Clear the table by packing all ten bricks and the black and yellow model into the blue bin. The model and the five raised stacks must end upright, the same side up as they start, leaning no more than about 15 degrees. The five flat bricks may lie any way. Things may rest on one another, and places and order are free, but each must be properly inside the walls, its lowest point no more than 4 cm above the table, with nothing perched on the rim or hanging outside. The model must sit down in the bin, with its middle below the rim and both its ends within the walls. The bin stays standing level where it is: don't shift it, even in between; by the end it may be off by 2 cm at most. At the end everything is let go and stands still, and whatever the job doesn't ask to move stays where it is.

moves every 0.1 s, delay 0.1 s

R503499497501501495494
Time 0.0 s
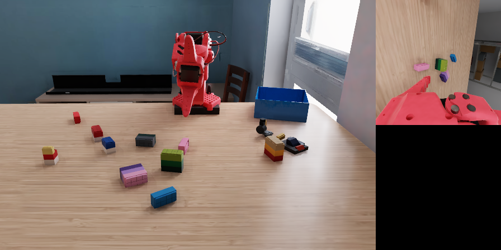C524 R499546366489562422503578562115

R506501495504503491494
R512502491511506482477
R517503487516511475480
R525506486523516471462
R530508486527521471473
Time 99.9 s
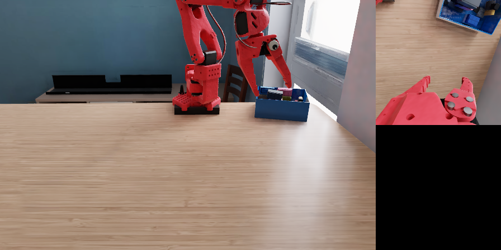C524 R533542376514597482401515506049

R471499480502529499500
R481499489501518500500
R491498495501509500500
R497498498500503500500
hold
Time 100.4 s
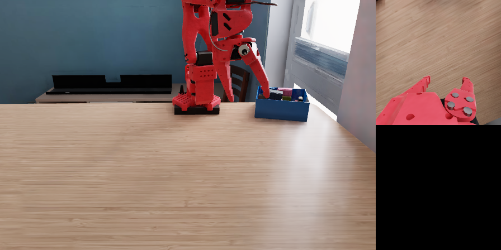C524 R522542368507598481411515543050

hold
hold
hold
hold
hold
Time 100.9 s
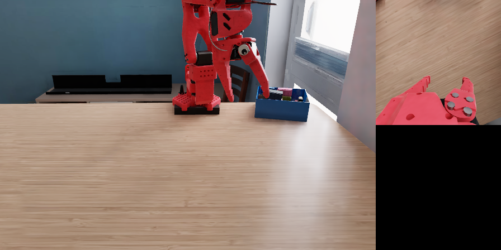C524 R522542368507598481411515543050

hold
hold
hold
hold
hold
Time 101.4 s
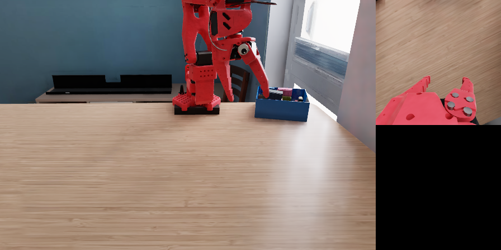C524 R522542368507598481411515544050

hold
hold
hold
hold
hold
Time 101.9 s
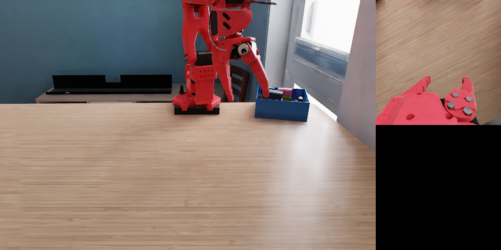C524 R522542368507598481411515544050

done
